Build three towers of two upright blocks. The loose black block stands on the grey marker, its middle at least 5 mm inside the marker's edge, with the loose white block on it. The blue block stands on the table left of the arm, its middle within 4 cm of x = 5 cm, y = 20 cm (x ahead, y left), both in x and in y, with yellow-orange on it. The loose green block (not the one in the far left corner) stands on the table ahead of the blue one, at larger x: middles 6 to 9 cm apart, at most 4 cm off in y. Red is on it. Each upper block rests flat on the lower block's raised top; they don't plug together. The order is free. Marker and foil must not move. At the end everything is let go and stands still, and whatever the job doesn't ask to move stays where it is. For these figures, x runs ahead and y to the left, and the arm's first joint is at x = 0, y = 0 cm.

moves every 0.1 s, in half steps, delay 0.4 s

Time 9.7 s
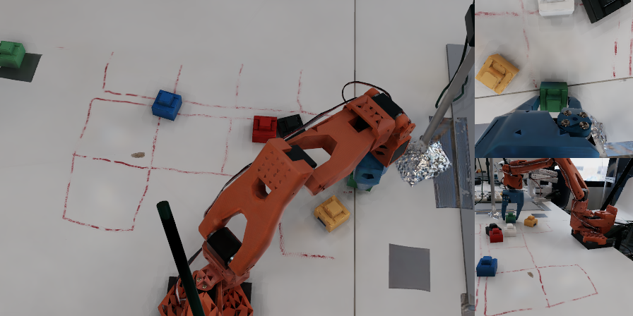C562 R540690343502600496475497403030

R441448494500484500490
R406468491500470500490
R387482494504460498490
R377494495505446497490
R376498493504440498490
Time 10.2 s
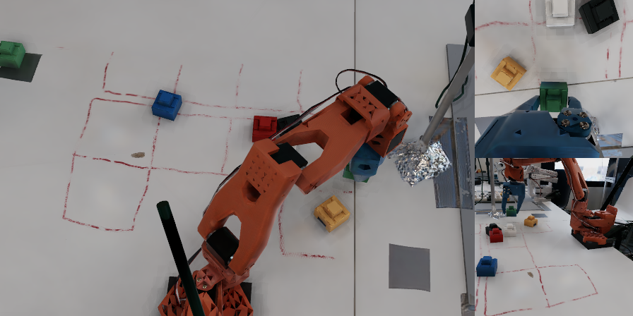C562 R536682342503600497480498402030

R376500488500428500490
R375500487500420500490
R377502486500414500490
R379502487500412500490
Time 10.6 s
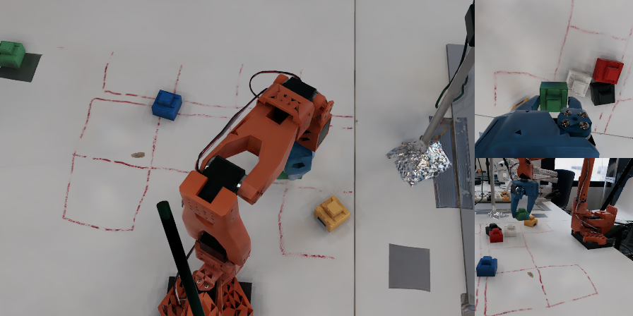C562 R512679341503600498513497401030

R377500492503414501490
R372498499504416503490
R375500496501428502490
R379504491500436500490
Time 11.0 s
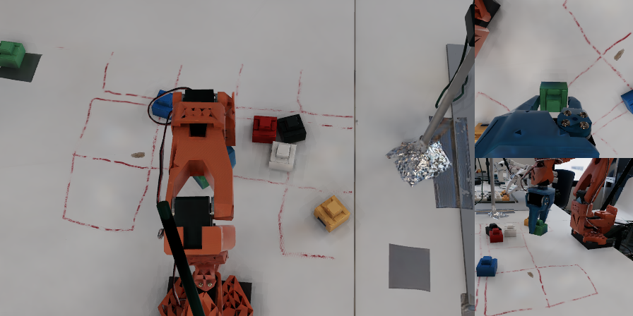C562 R486679339503600501567498426030

R392514494501452502490
R403524497504464503490
R435538499502478504490
R460548500501488502490
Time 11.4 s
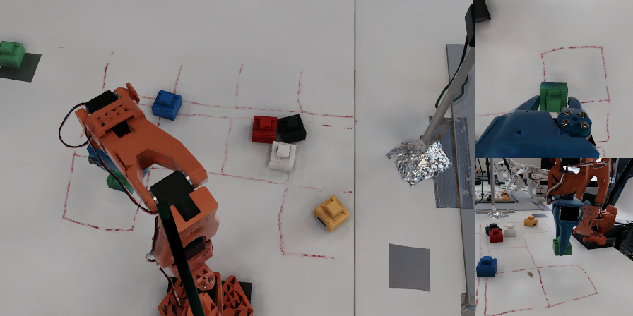C562 R460679338502600502597499475030

R486542498
R498532496499500498490
R504518498499502498517
R504510498499502498517
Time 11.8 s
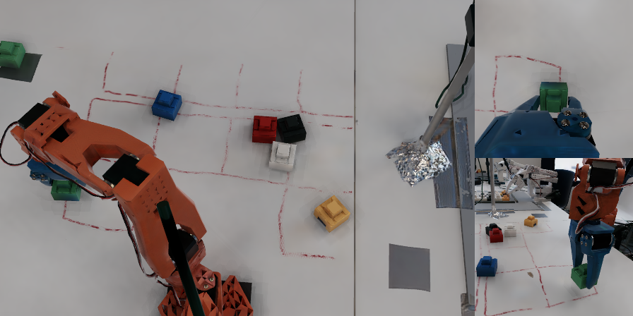C562 R444684337500600503600500499030

R500504500500502500514
hold
hold
hold
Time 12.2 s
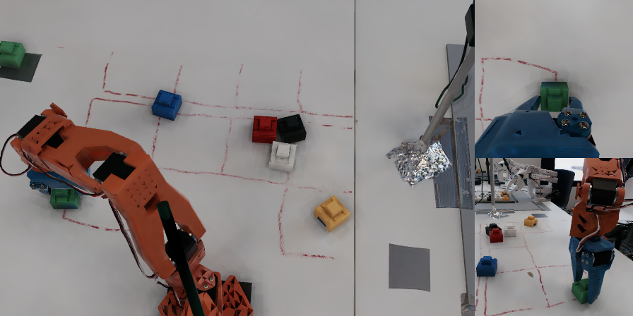C562 R443689337500600503600500501042

hold
hold
hold
hold
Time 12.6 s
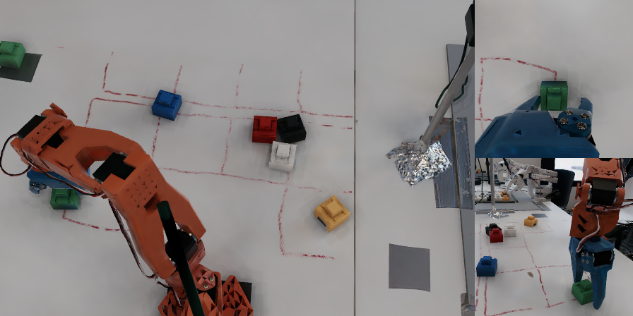C562 R443689337500600503600500500045

R508494503
R513486504500504500500
R510464506501508502500
R504440509502506504500
R534446519501524502500
R565456528501542502500
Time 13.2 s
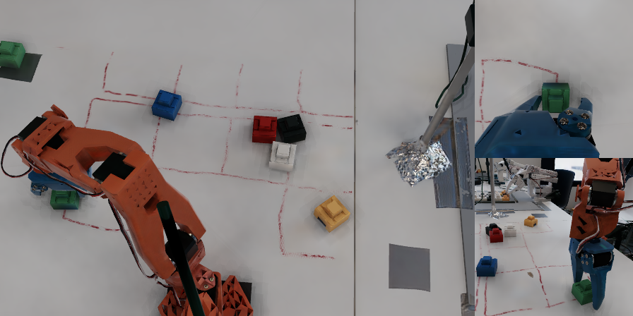C562 R443690336501600503600499500045

R598476536500566500500
R613488542503584501500
R618494544503592501500
R613496542503590501500
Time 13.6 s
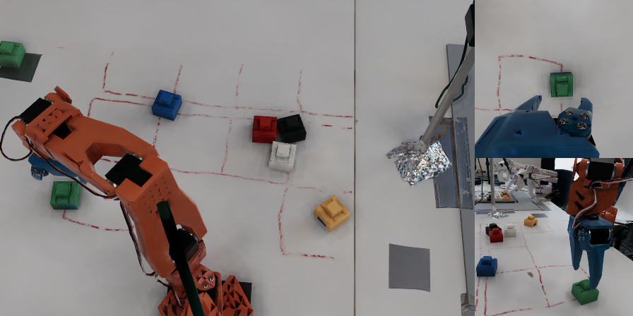C562 R448681338501600503599500490045

R614498539502590499500
R614498537500592500500
R615498538500588500500
R615498538500582500500
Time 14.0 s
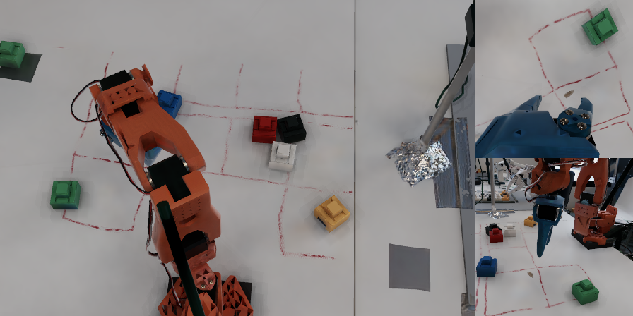C562 R470679346503600501577498436045

R597502530500566500500
R581506524500550500500
R555512517500532500500
R538516513504520498500
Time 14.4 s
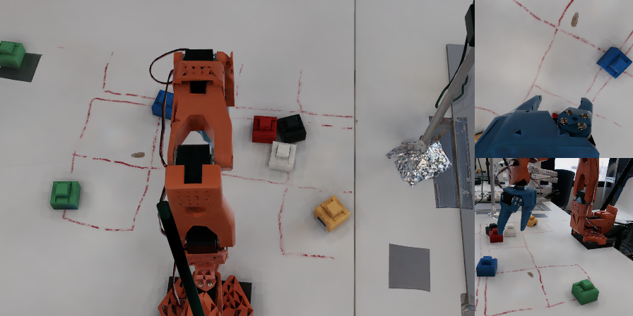C562 R496679355504600500518499402045

R519510506504510498500
R513500503502506499500
R510496502
R507496501
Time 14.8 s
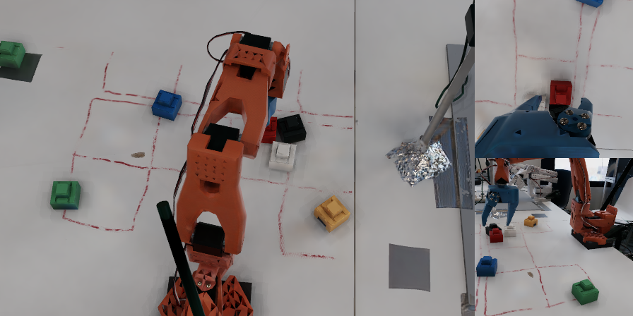C562 R506681358504600498495499400045

R509496500
R508498498
R504498500
hold
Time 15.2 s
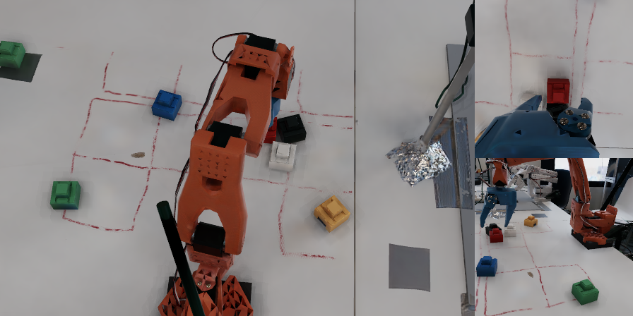C562 R507682359504600499493499400045

hold
R500516496
R499532494
R499538494496500502500
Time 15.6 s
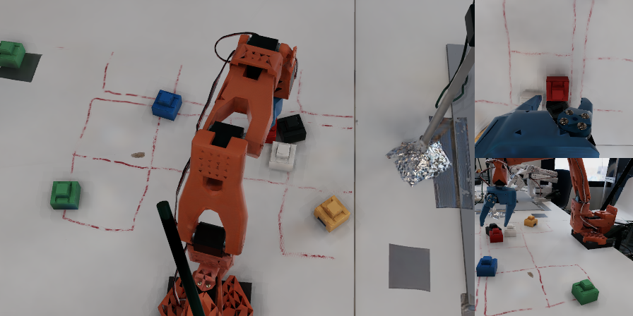C562 R508682359504600500492500400045

R500534496
R498524505500498500500
R495514512502496499500
R496506509500496500469
R496502506500498500469
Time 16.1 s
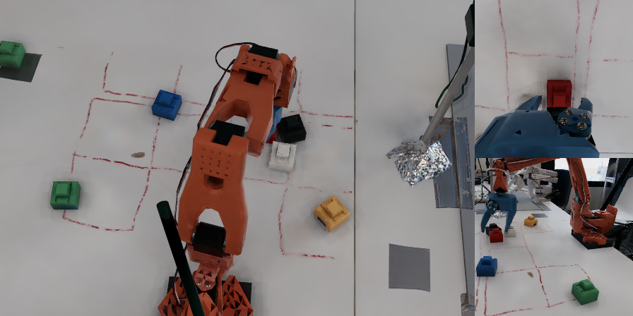C562 R508687359504600500491500400045

R496502502500498500478
R496502502500498500485
R496502502500498500485
R496502502500498500485
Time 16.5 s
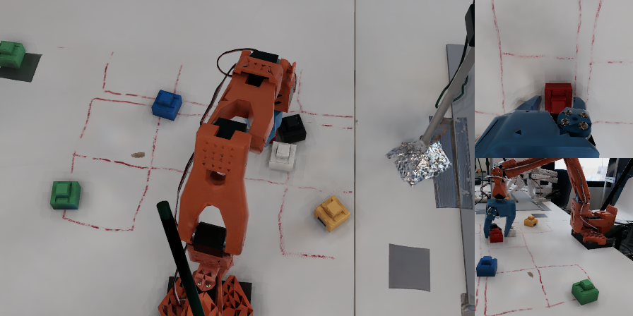C562 R508689359504600499491499400030

R496480500
R496462500502502499490
R465448488502496499490
R437442478502486499490
R404460465500472500490
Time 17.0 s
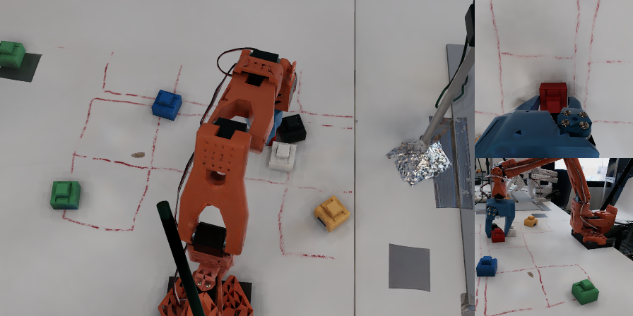C562 R508689359504600498491498400030

R388476460503466501490
R379484455503458501490
R382486452500456500490
R380488453500454500490
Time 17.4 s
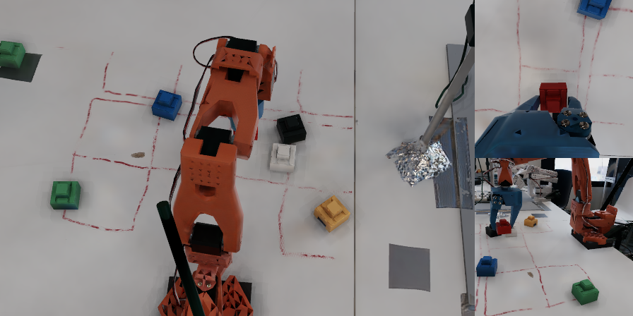C562 R499680356504600498497498400030

R378490453500452500490
R385490457501456502490
R389490457501460502490
R408498463500468500490
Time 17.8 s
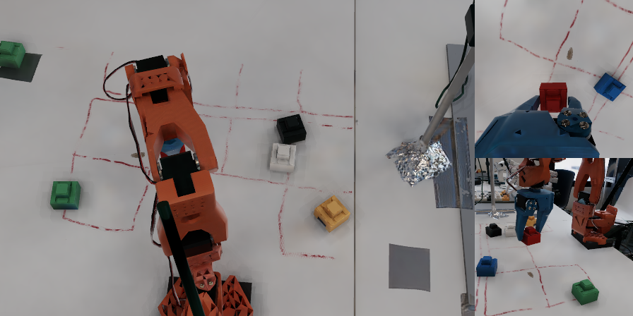C562 R472677346504600498529497404030

R425506470500474500490
R458518483500486500490
R482526491
R495518498
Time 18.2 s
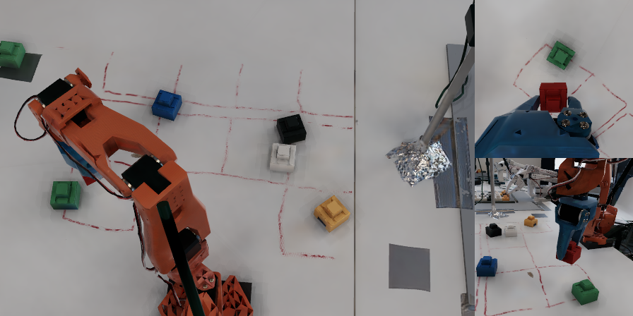C562 R452676339503600500552499415030

R497508495
hold
hold
hold
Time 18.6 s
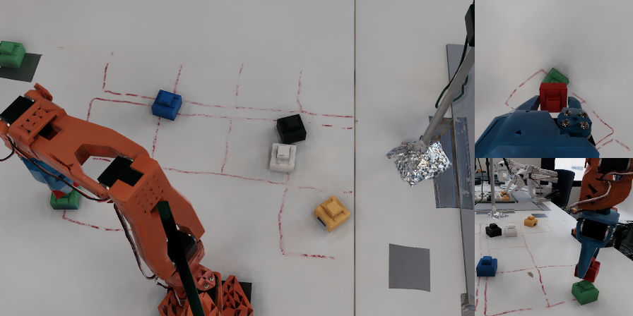C562 R444679336504600501559498419030

hold
hold
hold
hold
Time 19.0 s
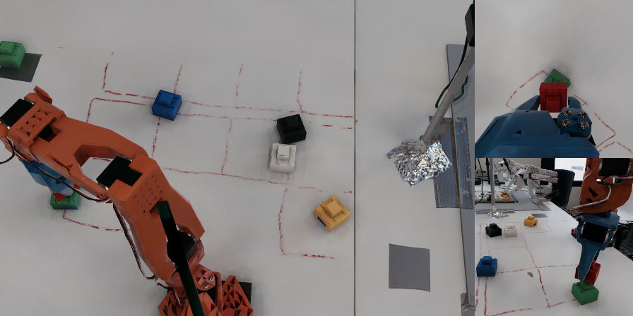C562 R444679336504600501559498420030

R500504500500498500490
R498512501500496500490
R500512500
R501512497
R501506497500498500517
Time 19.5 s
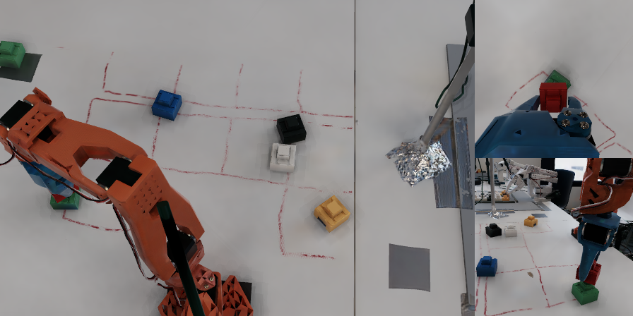C562 R444680336503600501560499420030

R500504500500498500517
R500500500500498500514
hold
hold
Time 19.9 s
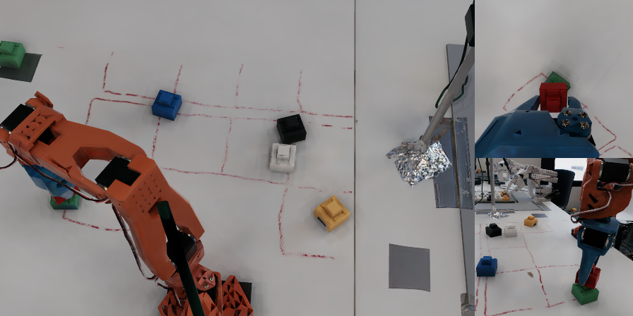C562 R443682336503600501560499420031

hold
hold
hold
hold
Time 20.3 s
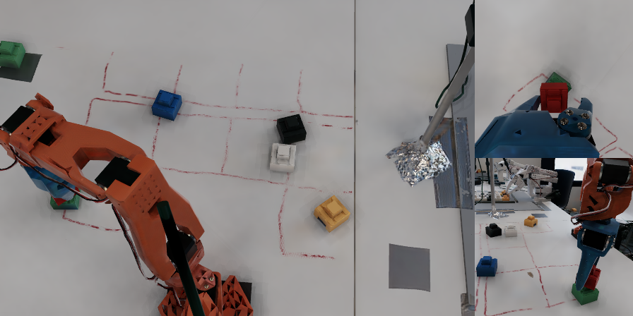C562 R443682336503600501560499420045

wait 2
R503494496
R507488492499498498500
R509466500500504500500
R508446507501510502500
R522452536504530504500
R544468556504548504500
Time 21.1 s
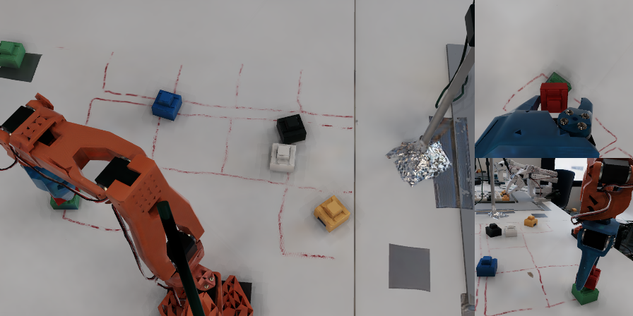C562 R444681335503600501561499421045

R570494581504572503500
R580512597506586504500
R588522599505588502500
R587524593503582501500
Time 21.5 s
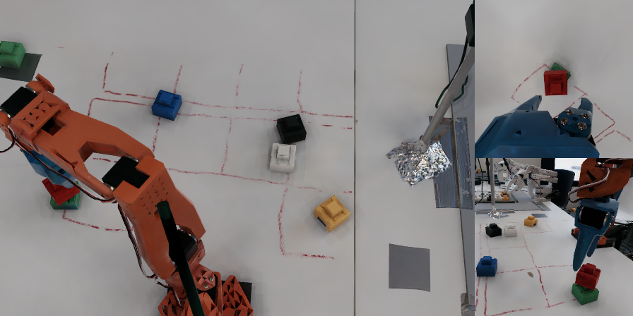C562 R449674340504600500548499412045

R572522578503564501500
R561522564503548501500
R538524541503532501500
R525526528503522501500
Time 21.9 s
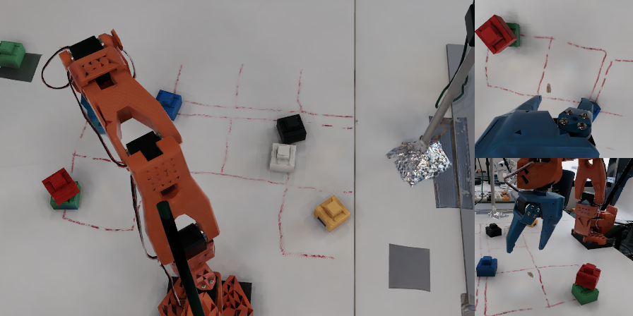C562 R465676359502600503492503400045

R513516513500510500500
R511506508500506500500
R506500504
R505500502
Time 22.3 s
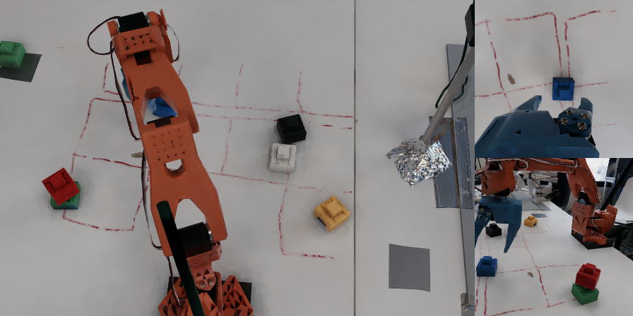C562 R472681368503600504470504405045

R507500501
R507502501
R504502500
hold
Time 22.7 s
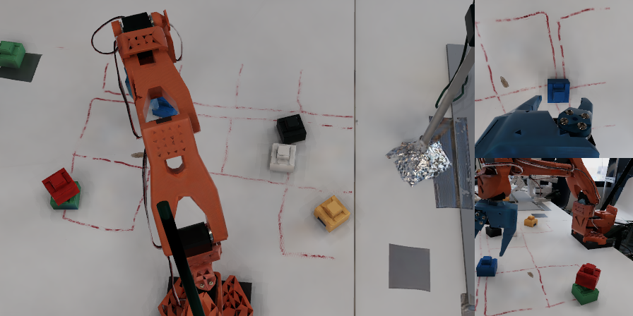C562 R473681369502600505469506405045

hold
hold
hold
hold
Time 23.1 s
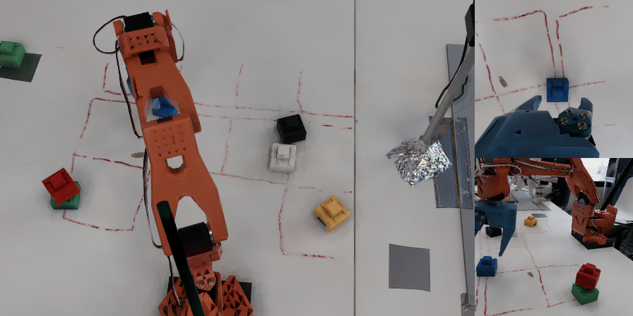C562 R473682369503600505468505406045

R502516499497502499500
R503532496
R503538496496500500500
R501532497
R500522504497500499500
R503516505
R501506506500500500468
R500502504500500500468
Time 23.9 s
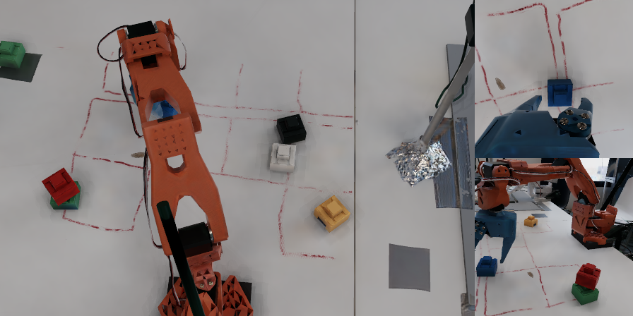C562 R474687369503600503466503406045

R501500502500500500478
R500500500500500500485
R500500500500500500485
R500500500500500500485
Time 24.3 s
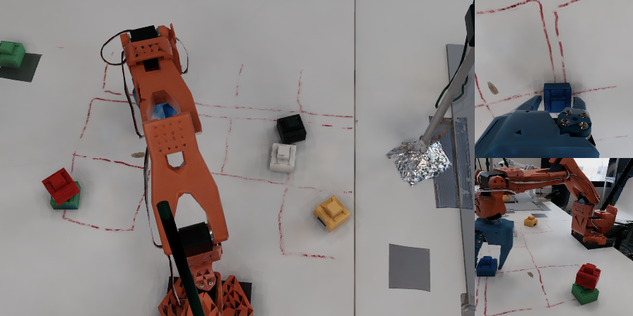C562 R474690370504600501466502406030

R500480500503500501490
R500460500505500502490
R492436479503494501490
R484424459500490500490
R472436431500480500490
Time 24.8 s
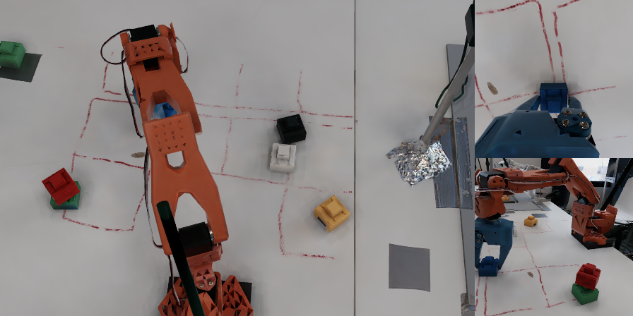C562 R474689369504600500466501406030

R460450411503470501490
R450468395504456503490
R445480389504446503490
R436492389501432502490
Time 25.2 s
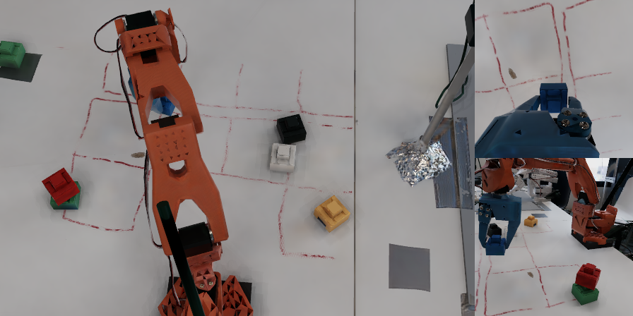C562 R474678364504600500468501405030

R429498394502424504490
R423516400502422504490
R419526409501420502490
R430542428500438500490
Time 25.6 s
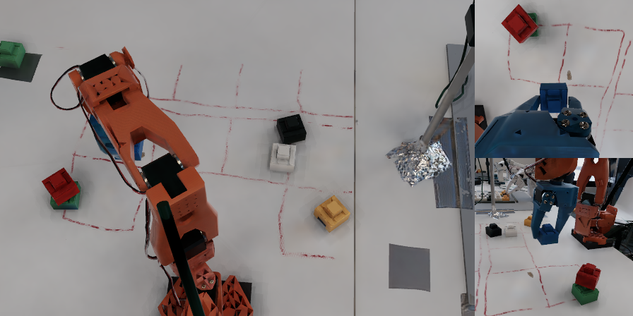C562 R462672339503600500506500400030

R440556447500456500490
R462558470500474500490
R482558482500486500490
R495544489500492500490
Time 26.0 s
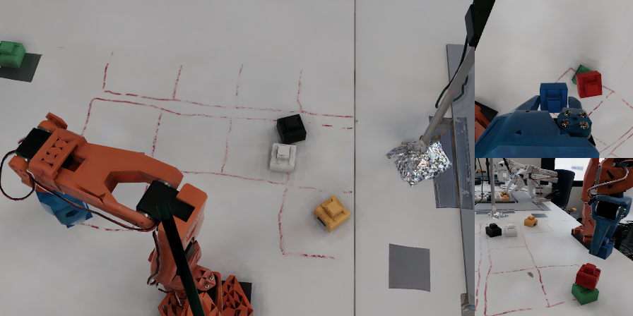C562 R447677322501600502553501415030

R498530492500494500490
R497514495501496502517
R499506494500496500517
R497502495500496500513
